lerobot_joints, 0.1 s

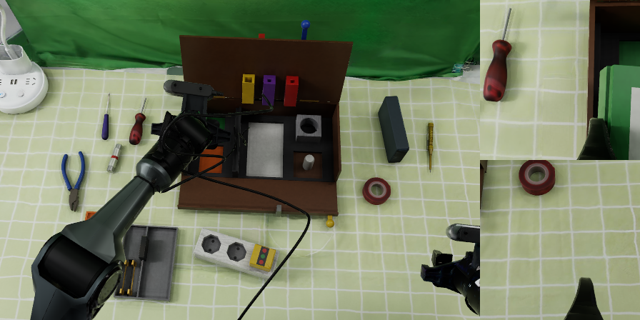R joints -16 55 -37 16 42 -24, 248 -328 176, 57 1 -82, 1 -100 -1, 47. L joints -29 117 -99 23 53 -35, 480 134 130, 49 8 -87, 0 -100 -9, 46. Camera 11 9 1027, 42 3 -91, 7 -100 0
{"right_j1.pos": -15.8, "right_j2.pos": 55.2, "right_j3.pos": -37.3, "right_j4.pos": 15.5, "right_j5.pos": 42.4, "right_j6.pos": -23.7, "right_grip.pos": 47, "left_j1.pos": -28.6, "left_j2.pos": 117.0, "left_j3.pos": -98.8, "left_j4.pos": 23.2, "left_j5.pos": 53.1, "left_j6.pos": -34.9, "left_grip.pos": 46}

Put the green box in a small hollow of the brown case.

{"right_j1.pos": -15.7, "right_j2.pos": 55.8, "right_j3.pos": -37.3, "right_j4.pos": 15.4, "right_j5.pos": 42.4, "right_j6.pos": -23.4, "right_grip.pos": 49, "left_j1.pos": -30.4, "left_j2.pos": 125.5, "left_j3.pos": -109.9, "left_j4.pos": 26.6, "left_j5.pos": 56.2, "left_j6.pos": -38.2, "left_grip.pos": 39}
